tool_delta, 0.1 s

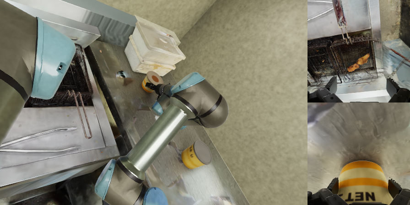R 520 724 979, -6 70 71, -100 0 -9, 88. L -223 358 380, -15 88 45, -95 0 -32, 88. Camera 776, 43 58 68, 80 -60 0

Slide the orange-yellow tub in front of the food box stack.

R477500525500500500500
